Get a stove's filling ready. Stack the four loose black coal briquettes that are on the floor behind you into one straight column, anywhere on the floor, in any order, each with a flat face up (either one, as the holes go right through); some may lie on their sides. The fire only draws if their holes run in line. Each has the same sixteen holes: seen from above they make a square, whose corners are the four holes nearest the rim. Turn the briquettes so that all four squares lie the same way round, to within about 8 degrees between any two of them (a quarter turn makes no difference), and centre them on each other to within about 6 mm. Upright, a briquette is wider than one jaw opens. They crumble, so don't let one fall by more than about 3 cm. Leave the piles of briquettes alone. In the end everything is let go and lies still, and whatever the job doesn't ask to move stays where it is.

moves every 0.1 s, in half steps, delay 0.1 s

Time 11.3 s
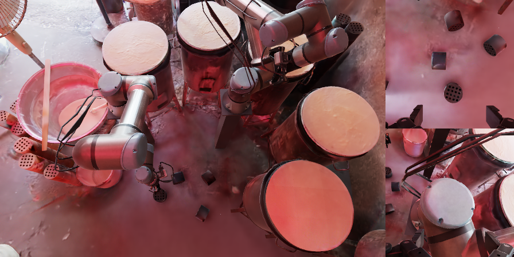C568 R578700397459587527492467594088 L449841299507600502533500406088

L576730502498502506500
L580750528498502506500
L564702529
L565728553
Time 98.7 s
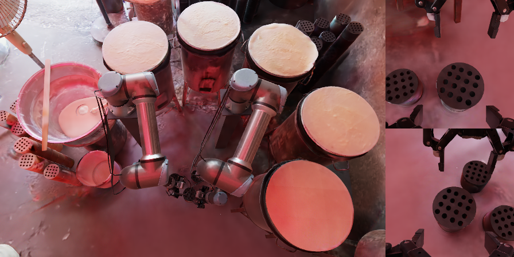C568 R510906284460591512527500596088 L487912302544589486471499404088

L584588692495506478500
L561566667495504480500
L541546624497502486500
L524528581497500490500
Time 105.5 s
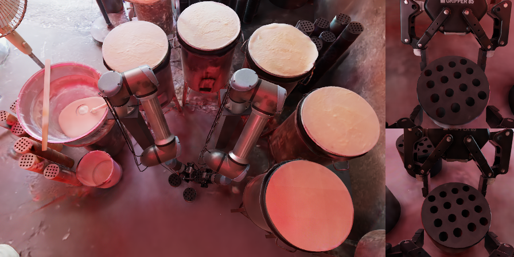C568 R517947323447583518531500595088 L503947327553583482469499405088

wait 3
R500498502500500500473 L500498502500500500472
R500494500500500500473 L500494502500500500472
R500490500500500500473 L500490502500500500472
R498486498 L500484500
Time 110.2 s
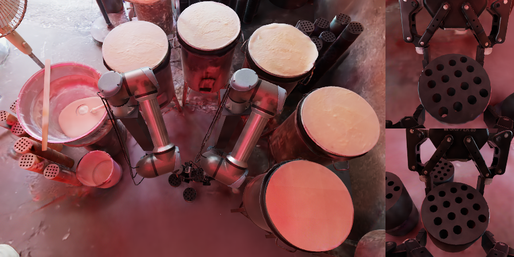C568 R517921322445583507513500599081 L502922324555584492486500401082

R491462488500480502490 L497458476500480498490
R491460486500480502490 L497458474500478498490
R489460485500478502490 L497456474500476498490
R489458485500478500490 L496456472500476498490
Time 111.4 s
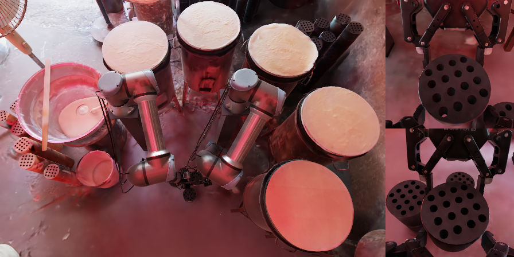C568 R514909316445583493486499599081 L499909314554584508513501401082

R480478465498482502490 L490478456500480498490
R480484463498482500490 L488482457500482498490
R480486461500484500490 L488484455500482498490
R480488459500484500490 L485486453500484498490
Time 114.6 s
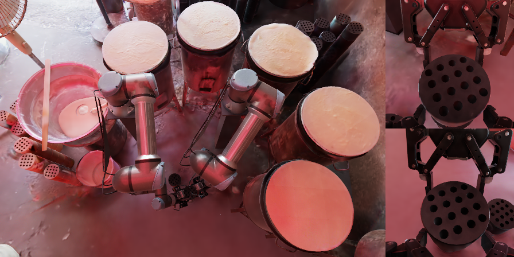C568 R503906293450583477458500591080 L489906287550584523542500409082

R492504492 L498504496
R492504492500498502490 L498504496
R494504492 L500506496502498498490
R494504492 L500506496
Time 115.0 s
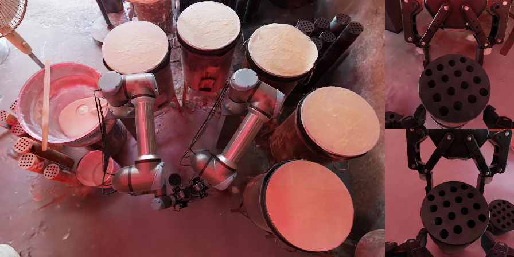C568 R503906292450583476457500590080 L488906286550584523542500409082

R494504494 L502504498
R494502494
R496502496
R496502498
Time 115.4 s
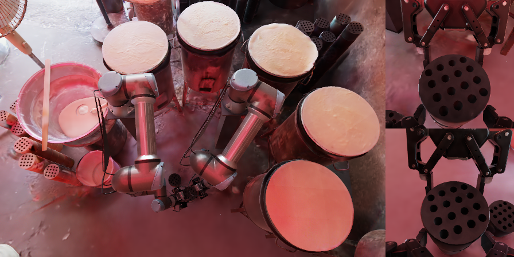C568 R503907292450583476457500590080 L488907285550583524543500410082

R496500498
R496500498
R496500498
R496500498
R496500498
R496500498
R496500498
R496500498
R496500498
R496500498
R496502500 L502504504
R496504500 L500506504
R496506500 L500508504
R496508502 L498508504
R494508502 L498508506
R496508502 L498508506
R496508502 L498508504
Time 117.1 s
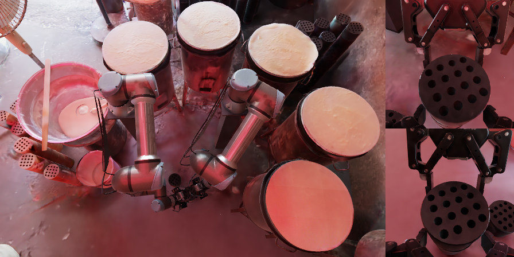C568 R502908292449583476457500590080 L488908286550583524543500409081

R496508500 L500510504500500500490
R498508500 L500510504
R498510500 L500510504
R498510500 L500510504
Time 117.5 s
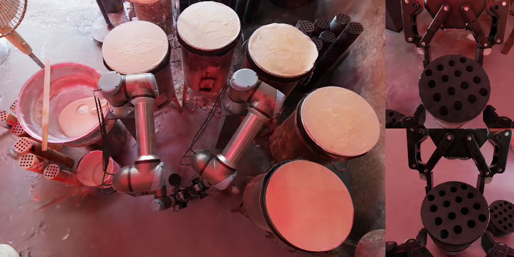C568 R502908292449583476457500590080 L488908286550583524542500409081

R498510500 L500510504
R498508500 L500508504
R498506500 L500506504
R498504502 L500506504
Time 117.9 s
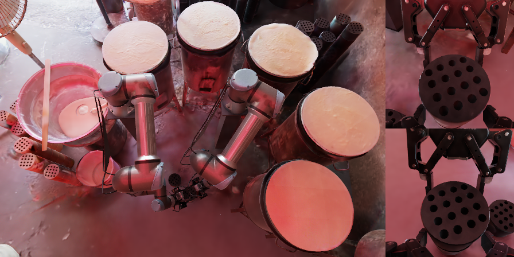C568 R502909292449583476457500590080 L488909286550583523542500409081

L500504504
L502504504
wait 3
R498500500500502500514 L500502502500500500514
R498500500500502500508 L500500500500500500507
R500500502500502500508 L498500500500500500507
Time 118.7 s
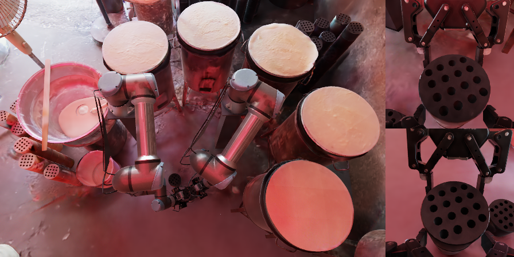C568 R502910292449583476457500590080 L488910286550583524542500409081

R500500502500502500508 L496500498500500500507
R504500502500500502507 L494500496500500500507
R508500502 L490500497
R516496505 L484498493
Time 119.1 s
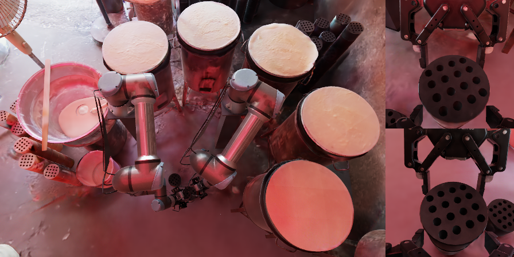C568 R502909293449583477457499590088 L488910286550583523542500409088

R523494509 L477494489
R525486511 L477484489
R523478511 L479476489
R518472507 L482470493
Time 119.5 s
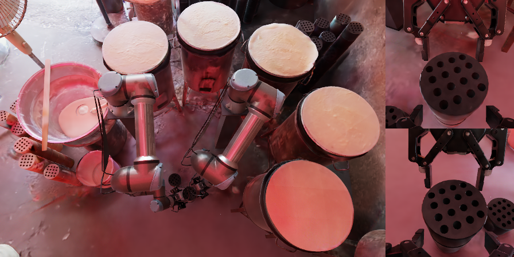C568 R504909294449582476457499590088 L486909285550583523542500409088

R512464503 L486466493
R510462503 L488464495
R508462502 L490462497
R506460502 L492462496
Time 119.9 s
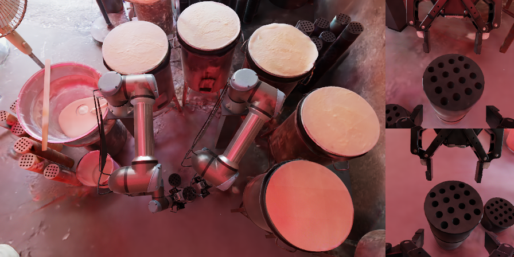C568 R506905294449583477457499590088 L484905284550583524542500409088

R506460502 L494460496
R504460500 L494460496
R504460500 L494460494
R504470500 L494470496
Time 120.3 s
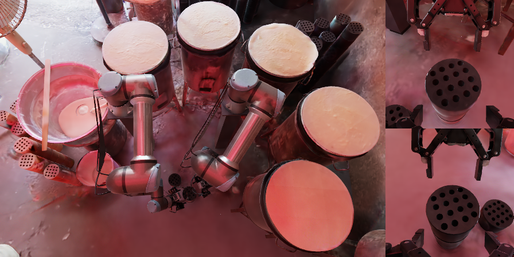C568 R506900295449583477457499590088 L483900284550583524542500409088

R504478500 L496480496
R502488500 L496488496
R502494498 L496494498
R502496498 L496496498
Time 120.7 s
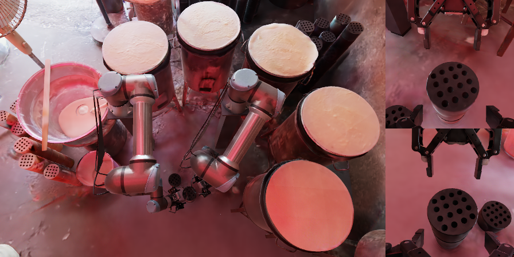C568 R507897295449583477457499590088 L483897284550583524542500409088

hold
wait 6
R481502515502502500500
R441502555506504506500
R392502610511508511500
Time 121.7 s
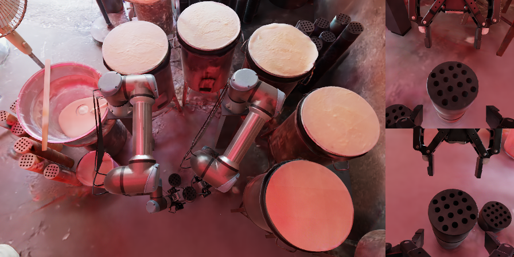C568 R505897295448582477457499590088 L483897284550583524542500409088

R361502664517510517500
R354500690521510519500
R379498673521510517500
R419498629515506511500
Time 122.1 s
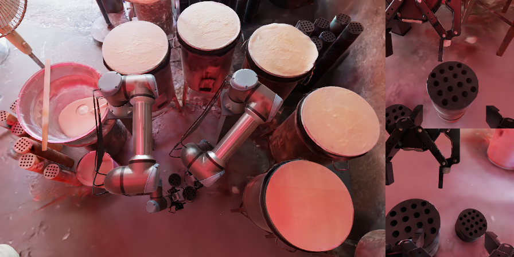C568 R489897314442580484461490592088 L483897284550583523542500409088

R454500581510504507500
R478502545506502504500
R491502523
R499502512
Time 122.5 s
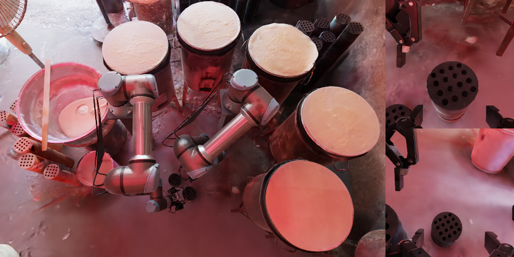C568 R483896323439578488463485592088 L483897284550583523542500409088

R500502508
R500502504
hold
hold
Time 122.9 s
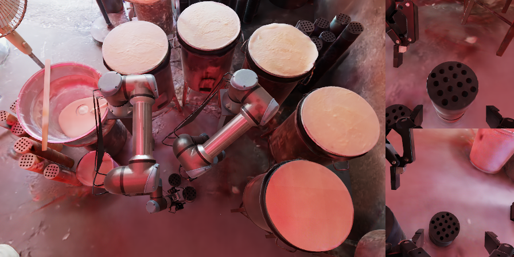C568 R483896324439578489463484592088 L483897284550583523542500409088

R498520498500500496500
R490568497497500488500
R482630495497500476500
R472686494494502464500
R470716494490502458500
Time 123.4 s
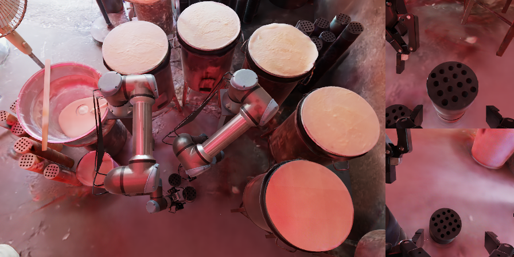C568 R481906324444582489463487592088 L483897284550583524542500409088

R470712496488502457500
R476672497488502465500
R484618497491502474500
R490568499495502484500
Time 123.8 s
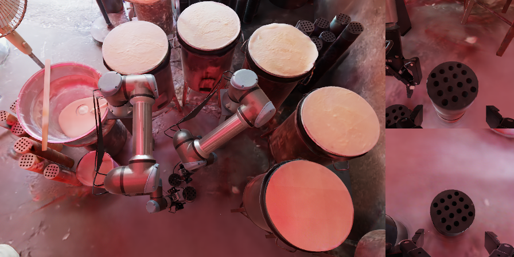C568 R478928323457589486462496593088 L483897284550583524542500409088

R494536498498500492500
R498516498
R498508498
R500502498
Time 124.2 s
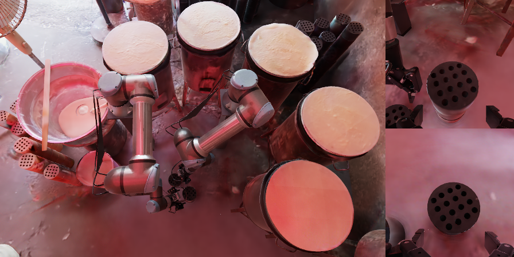C568 R478935323461591485462500593088 L483897284550583524542500409088

hold
hold
L479526511500502502500
L426590546496504508500
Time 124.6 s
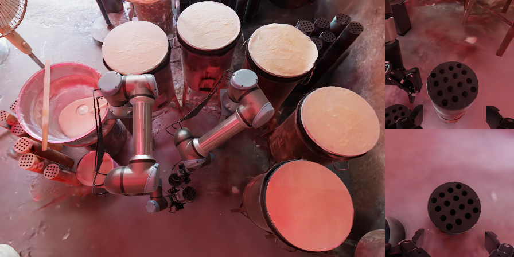C568 R478935323461591484462500593088 L483897284550583524542500409088

L365664599491508517500
L375652593491506515500
L349686640489508519500
L390638612493506514500
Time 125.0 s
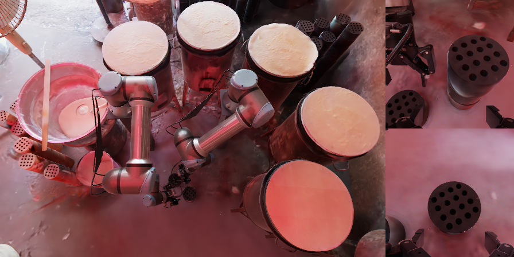C568 R478935323461591484462500593088 L469914294546587520540500408088

L385644638493506516500
L407620629495506514500
L431588600497504512500
L456556568498504508500
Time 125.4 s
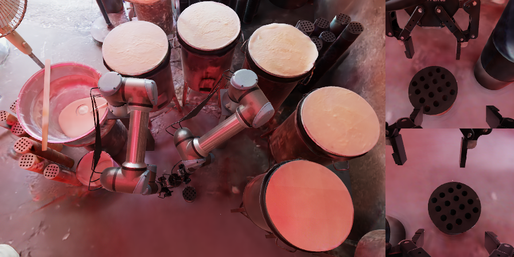C568 R478935323461591484462500593088 L456931309541590516538500407088

L476530537
L487514517
L494506506
L496504502
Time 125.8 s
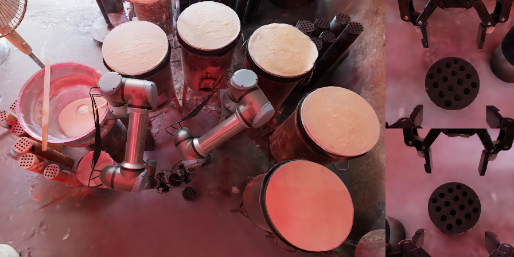C568 R478935323461591484462500593088 L453934314539591516537501407088

hold
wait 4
R498512500 L502508498
R498522498 L504518500
R496532498 L506528502
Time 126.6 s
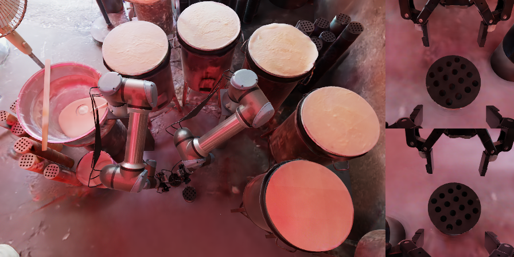C568 R477935323461591484462500593088 L453935314539591516537500407088

R498538500 L506534504
R500530500 L506530504
R500530500 L506530504
R500528500 L506528504
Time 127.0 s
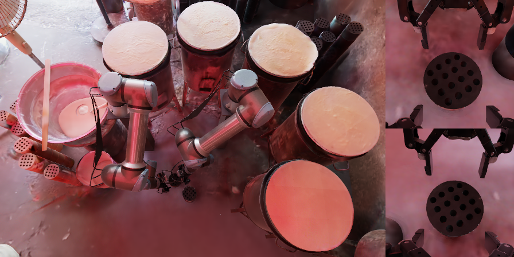C568 R477939323461591484462500593088 L453938314539591516537500407088

R500528500 L506526504
R498528500 L506526504
R498526500 L506524504
R498524500 L506522504
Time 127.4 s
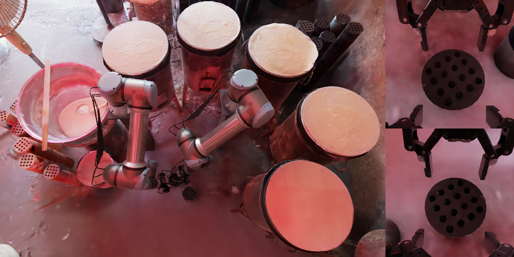C568 R476942322461591484462500593088 L454942314539591516537500407088

R498522500 L506520504
R498520500 L506518506
R498518500 L508516506
R496516498 L508514506
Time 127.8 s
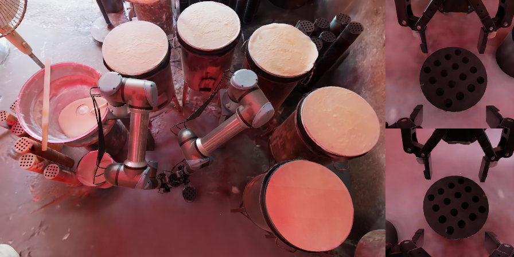C568 R476944322461591484462500593088 L454944314539591516537500407088

R496516498 L508514506
R496514498 L508512506
R498512500 L508512506
R498510500 L506510504
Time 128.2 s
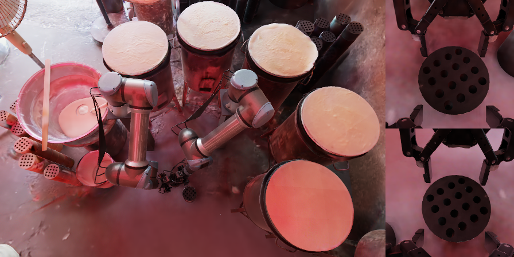C568 R475946322461591484462500593088 L455946315539591516537500407088

R498508500 L508506504
R498506500 L508504506
R496504498 L508502506
R496504498 L508502506
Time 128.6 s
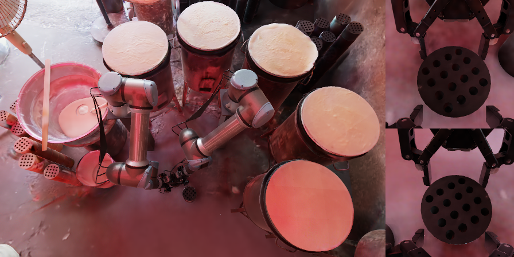C568 R474947322461591484462500593088 L456947315539591516537500407088

R496504498 L508502506
R496502498 L510500503
R496502498 L510500503
R496502498 L510500505
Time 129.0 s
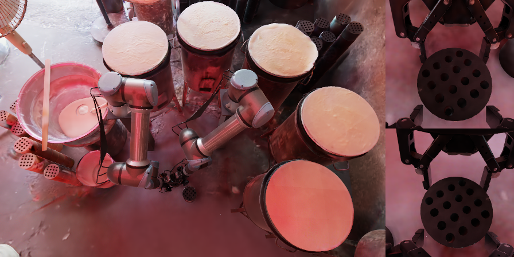C568 R473947321461591484462500593088 L457947315539591516537500407088

R494502498 L510500505
R494502498 L510502505
R494502498 L508502504
R496502500 L506500504
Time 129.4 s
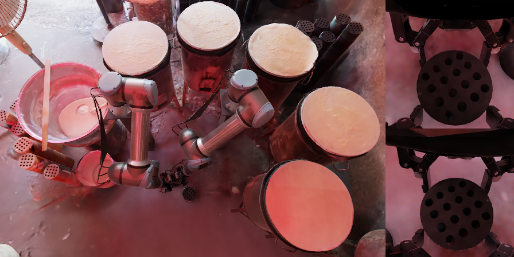C568 R473947321461591484462500593088 L458947316539591516537500407088

L504500502
hold
hold
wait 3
R502496500500500500473 L500498500500500500472
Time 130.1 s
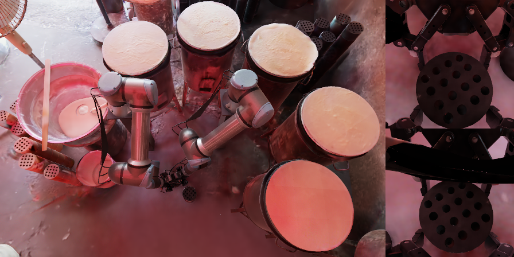C568 R472947321461591484462500593088 L458947316539591516537500407088

R500494500500500500473 L500494500500500500472
R500488500500502500473 L500490500500500500472
R498482498 L500484498
R496476496500500500478 L498478498500498500474
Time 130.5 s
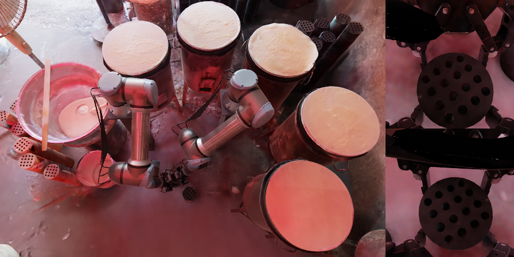C568 R473947322461591485462500593083 L458946316539591516537500407086

R496470496500500500478 L498474498500498500474
R496464496498500502478 L498468498500498500474
R496460496 L500464498
R496468496 L500470498
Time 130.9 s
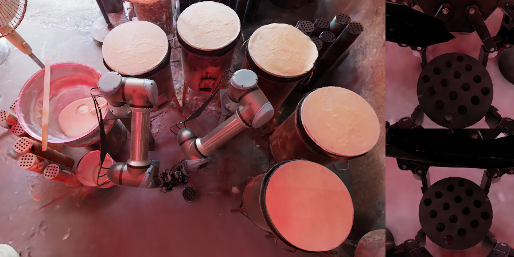C568 R473944322461591485463500593083 L458943316539591516537500407086

R496476496 L498480498
R496484494 L498488498
R496490494 L498494498
R496492494 L498496498
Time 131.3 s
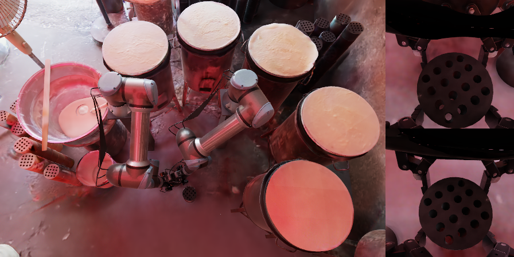C568 R473942322461591484463500593083 L458941316539591516537500407086

R496494496
R496496496
R496498496
R496498498
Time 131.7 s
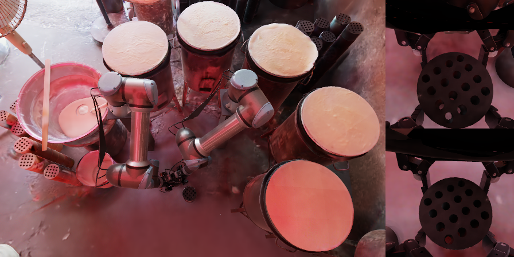C568 R473941321461591484463500593082 L458940316539591516537500407085

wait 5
R498488500 L502490502
R498476500 L502478502
R498466500 L502466502
R500458500 L502458502
R500454500 L502454502
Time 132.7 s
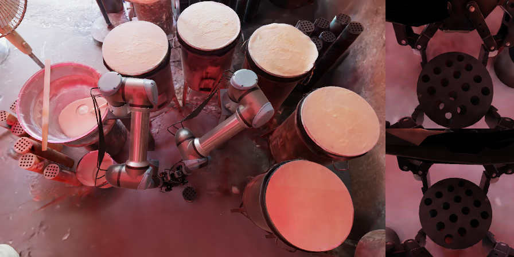C568 R473938321461591484463500593082 L458938316539591516538500407085

R500452500 L502452504500502500490
R500452500 L502452504
R500452500 L502452504
R500460500 L502460504
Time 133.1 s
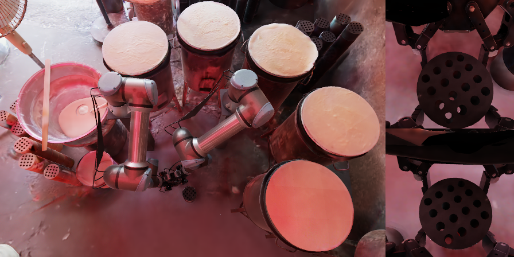C568 R473932321461591484463500593082 L458932315539591515537500407085

R502460498 L504460502
R502460498502502500490 L506460502
R504458496 L508456500
R506454496 L508454500
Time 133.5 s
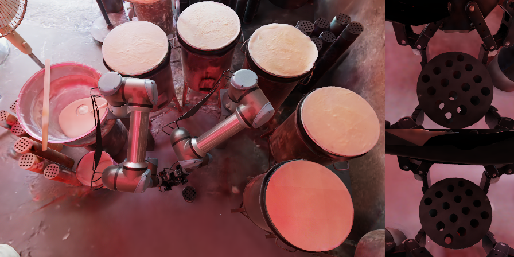C568 R473927321461591484463500593082 L458927315539591515537500407085

R506454496 L510452499500502500490
R506452496 L510452499
R506452496 L510452499
R506452496 L510452499
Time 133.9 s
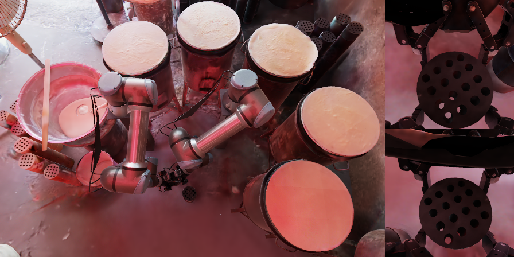C568 R474921320461591485464500593082 L459921315538591515536500407085

R504462496 L508460502
R506462496500502500490 L510460499
R506462494 L510460499502502498490
R508458494 L512458497
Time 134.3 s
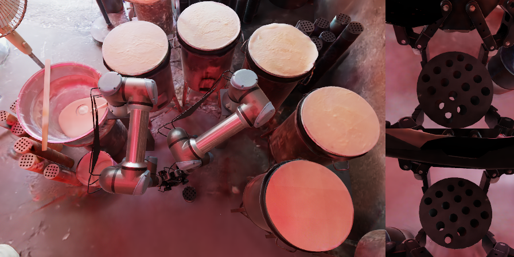C568 R474916319461591485464500593082 L459916314538591515536500407085

R510456493 L512456497
R510454491500502500490 L514454497502502498490
R510454491 L514454497
R510454491 L514454495500504500490
